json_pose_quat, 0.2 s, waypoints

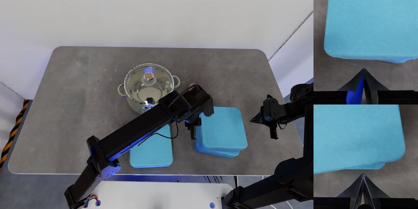R 308 -388 178, 9 40 -91, 98 -18 2, 0. L 302 -154 180, 15 -48 -86, -99 -4 -15, 0. Camera 50 11 795, 46 0 -89, 3 -100 2
{"right": {"position": [0.308, -0.388, 0.178], "rotation": [0.127, -0.751, -0.627, -0.165], "gripper": 0.000}, "left": {"position": [0.302, -0.154, 0.180], "rotation": [0.122, 0.684, -0.680, 0.233], "gripper": 0.000}}

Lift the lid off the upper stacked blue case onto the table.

{"right": {"position": [0.306, -0.387, 0.175], "rotation": [0.139, -0.747, -0.631, -0.156]}, "left": {"position": [0.303, -0.160, 0.173], "rotation": [0.114, 0.677, -0.693, 0.220]}}
